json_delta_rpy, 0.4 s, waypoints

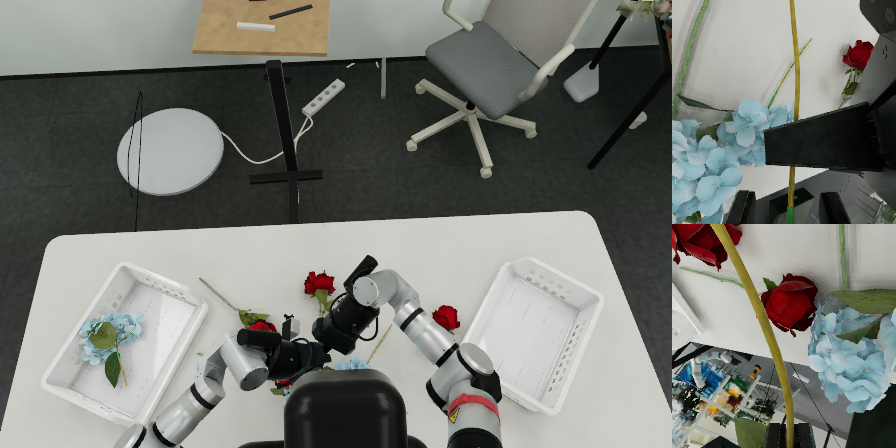R 321 12 198, -40 57 -72, -37 -82 -44, 2. L 286 21 217, 9 -64 -76, 21 -73 65, 36. Camera 44 -10 1417, 46 -2 -89, -4 -100 0

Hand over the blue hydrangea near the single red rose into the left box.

{"right": {"position": {"x": 0.1, "y": 0.0, "z": 0.1}, "grip": 0.00}, "left": {"position": {"x": 1.1, "y": -6.1, "z": -4.5}, "rotation": {"roll": -0.1, "pitch": -0.1, "yaw": -0.1}, "grip": 0.41}}
